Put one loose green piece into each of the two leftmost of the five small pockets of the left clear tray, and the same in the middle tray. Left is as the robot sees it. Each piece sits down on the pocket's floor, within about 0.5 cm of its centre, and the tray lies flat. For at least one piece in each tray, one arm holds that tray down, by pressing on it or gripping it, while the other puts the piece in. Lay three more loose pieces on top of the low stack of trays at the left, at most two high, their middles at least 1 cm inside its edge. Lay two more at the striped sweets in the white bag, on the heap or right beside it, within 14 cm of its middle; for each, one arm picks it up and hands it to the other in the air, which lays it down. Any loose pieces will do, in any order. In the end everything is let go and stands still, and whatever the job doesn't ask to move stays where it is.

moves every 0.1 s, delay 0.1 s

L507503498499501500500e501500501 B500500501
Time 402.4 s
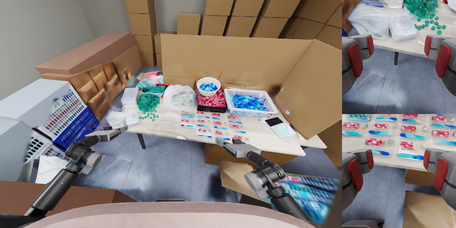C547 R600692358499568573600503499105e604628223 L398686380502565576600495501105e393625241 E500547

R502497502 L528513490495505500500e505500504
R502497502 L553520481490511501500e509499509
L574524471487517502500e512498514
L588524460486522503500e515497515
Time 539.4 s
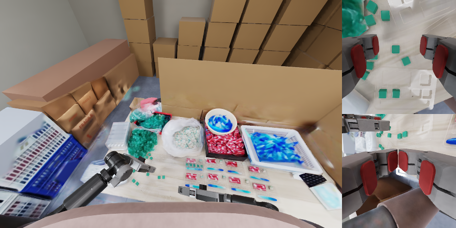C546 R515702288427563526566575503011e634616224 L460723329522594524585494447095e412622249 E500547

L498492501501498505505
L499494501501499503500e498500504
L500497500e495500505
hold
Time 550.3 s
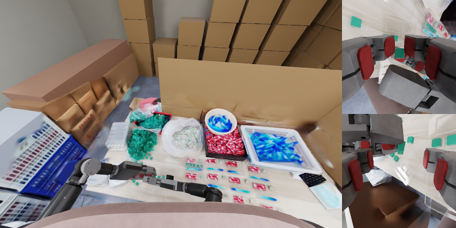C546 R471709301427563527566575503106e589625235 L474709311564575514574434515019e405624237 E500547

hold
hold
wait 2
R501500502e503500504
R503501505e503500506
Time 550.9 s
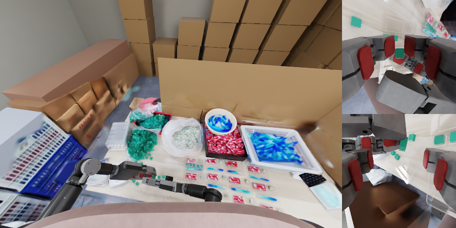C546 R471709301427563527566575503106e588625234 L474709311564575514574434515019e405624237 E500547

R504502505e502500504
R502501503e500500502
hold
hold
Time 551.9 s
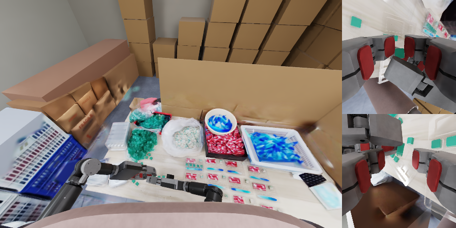C546 R472709303427563526566575503046e590625236 L474709311564575514574434515019e405624237 E500547

R500500500500500500512e495499495
hold
R500500500500500500491
R500500499500500500492
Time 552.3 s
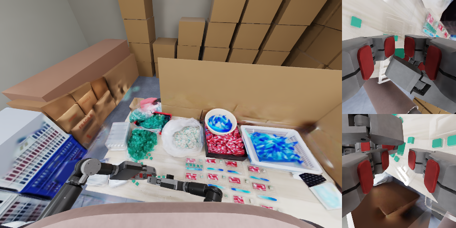C546 R472709303427563526566575503041e588625235 L474709311564575514574434515019e405624237 E500547

R500500500500500500494
hold
hold
R500500499500500500495
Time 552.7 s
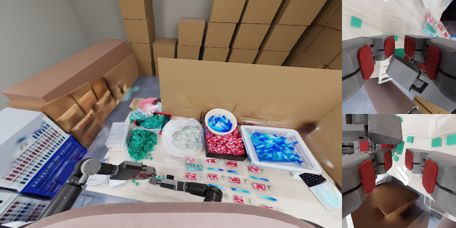C546 R472710302427563526566575503031e588625235 L474709311564575514574434515019e405624237 E500547

R500499500500500500494
hold
Re495499496
Re495499495
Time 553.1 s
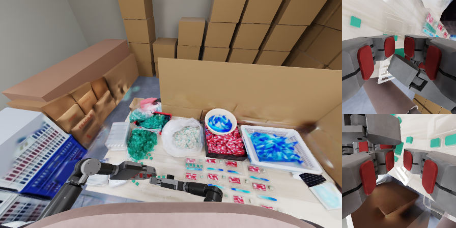C546 R472710302427563526566575503023e588625235 L474709311564575514574434515019e405624237 E500547

R499499499500500500494
R500500500500500500492
hold
hold
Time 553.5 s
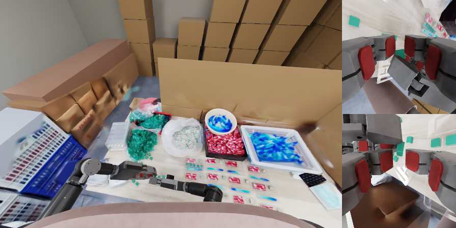C546 R472710302427563526566575503015e587625234 L474709311565575514574434515019e406624237 E500547

hold
hold
hold
hold
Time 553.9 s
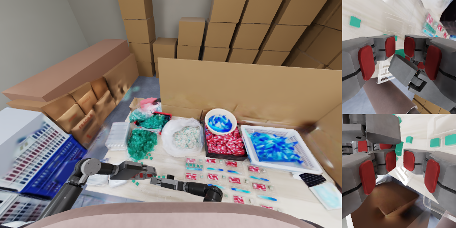C546 R472710302427563526566575503016e587625234 L474709311564575514574434515019e406624237 E500547

L500499501500500500531
L500500502500500500531
L497497503501500500540
L493493504500500500540
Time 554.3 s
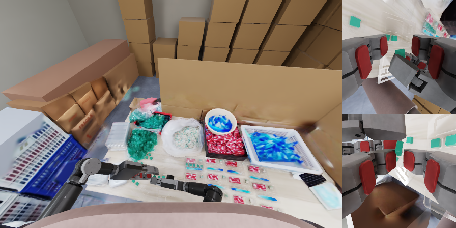C546 R472710303427563526566575503016e587625234 L474709312564575514574434515061e405624237 E500547

R502498499 L491492503500500500536
R504495498 L491490503500500500520
R504494499 L491490501500500500506
R503496499 L494493501
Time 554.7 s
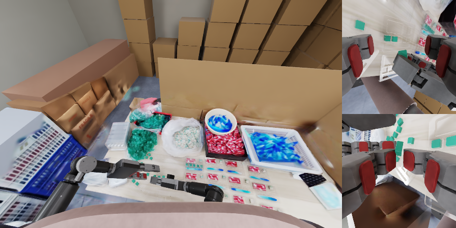C546 R473708303427563527566575503016e588625233 L470705312565575514574434515106e403624238 E500547

R509489496 L492491501
R517481494 L487486501
R519478493 L485484502
R519478492e511499481 L485484502
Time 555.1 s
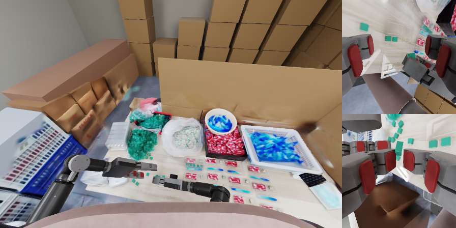C546 R478702301427563527566575503016e593626229 L466700313565575514574434514106e401624238 E500547

R511488495e502499486 L492491501
R503497499 L497497501
hold
hold
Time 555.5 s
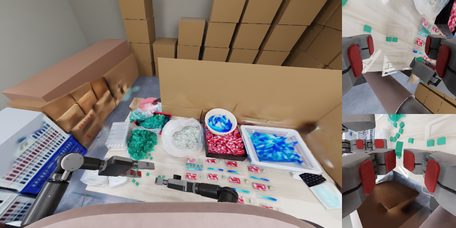C546 R481698299427563526566575503016e595625226 L463697313564575514574434514106e399624239 E500547

hold
R502503504500501500500e500500503
R510512515498504499500e500501509
R520523530496507497500e501501518
R531531545494511496500e501500527
R542534559493516497500e502499532
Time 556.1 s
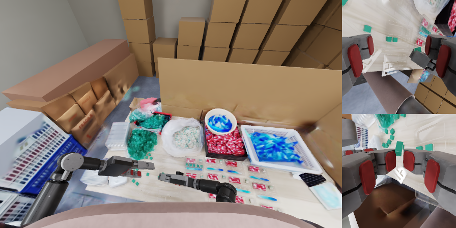C546 R488705308431566529568573494016e595626231 L463697313564575514574434514106e399624239 E500547

R552534569492520497500e503497536
R560531575492522498500e502494539
R565524579492524500500e502492540
R566516577492526503500e502489539
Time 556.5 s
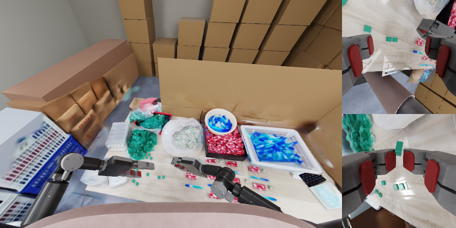C546 R511719337444573540563569464016e596624246 L463697313564575514574434514106e399624239 E500547

R565508573493527504500e502487537
R562502565494526505500e502486534
R554498555495524506500e501486530
R544496543496520506500e501487525
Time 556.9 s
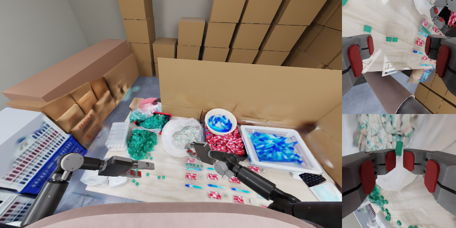C546 R538723366457574552538567436016e597619261 L463697313564575514574434514106e399624239 E500547

R532495531497514505500e500489518
R518496518498509504500e500493511
R506498507500504502500e500498504
hold
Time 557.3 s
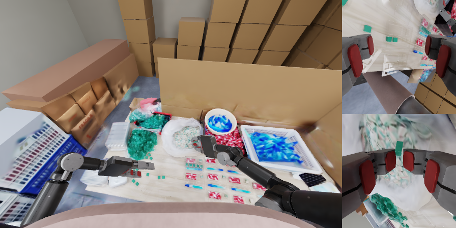C546 R549721378462573557521566428016e597615268 L463697313564575514574434514106e399624239 E500547

hold
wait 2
R500505500
R500509500
R500510500
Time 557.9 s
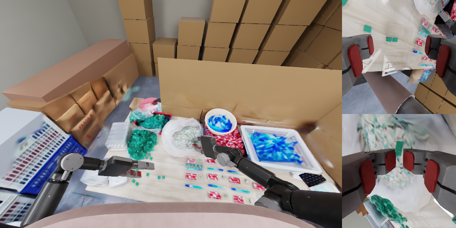C546 R550723378462573557520566428016e597615269 L463697313564575514574434514106e399624239 E500547

R500508501
R500503500500499499513
R500498500499499499513
R500495500499500500510
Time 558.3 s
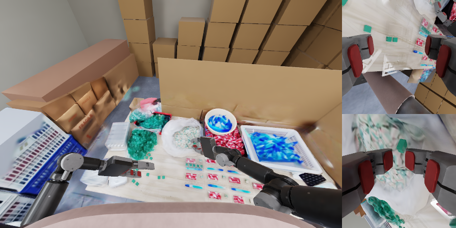C546 R549726377462574556521566428027e596613271 L463697313564575514574434514106e399624239 E500547

R500493500500500500506
R503488495
R505483491
R506482492500501500540
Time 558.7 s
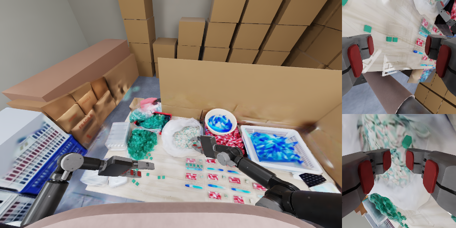C546 R549721377462574556522566428035e598616267 L463697313564575514574434514106e399624239 E500547

R505480494501501500540
R503479495501500501540
R503480495500500501532
R504479496500500500515
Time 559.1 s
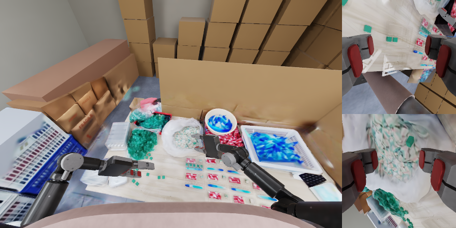C546 R552712374462573557520566428097e601620258 L463697313564575514574434514106e399624239 E500547

R503479495
R504479495
R504479495
R502488498
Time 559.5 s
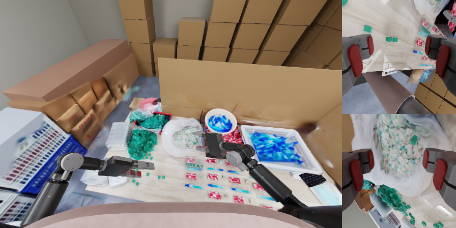C546 R554702372462573557520566428105e603621255 L463697313564575514574434514106e399624239 E500547

R500497499
hold
hold
hold
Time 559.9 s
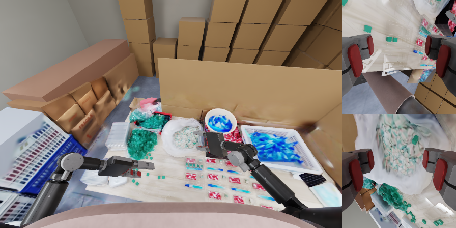C546 R554701372462573557520566428105e603621254 L463697313564575514574434514106e399624239 E500547

hold
L502500501501502500500e500500502
L507500505504507501500e497499509
L513500509508514502500e494498518
L516501511512520503500e492496525
L515503513515523505500e490493530
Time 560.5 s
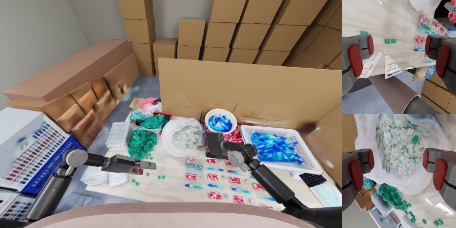C546 R554701372462573557520566428105e603621254 L467697316565575511576435497106e397623245 E500547

L511506514516527507500e488490535
L504510514517529508500e488486540
L495513517517529509500e488483539
L485516518516529511500e488480539
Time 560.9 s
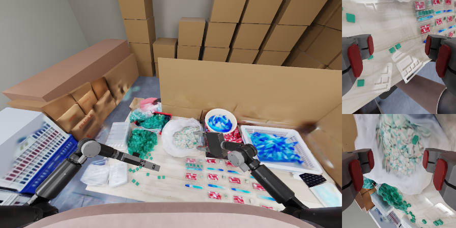C546 R554701372462573557520566428105e603621254 L470701321560580504571449452106e393618259 E500547

L476517520515527512500e489478537
L468516523514524512500e489477532
L464514523511520512500e491478527
L465511522509516511500e493481522
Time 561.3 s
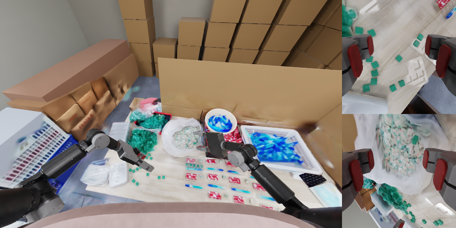C546 R554702372462573557520566428105e603621254 L459708330546589502552474419106e388610273 E500547

L472507518507512508500e495485515
L483503510504507504500e497491509
L493501504e498496503
hold
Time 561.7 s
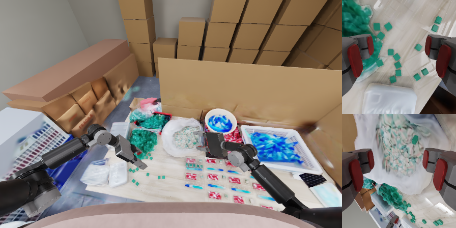C546 R554702372462573557520566428105e603621254 L450710336538593503541486410106e386605279 E500547

hold
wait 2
L500503500500500500460
L500507500500500500460
L500509500500500500460
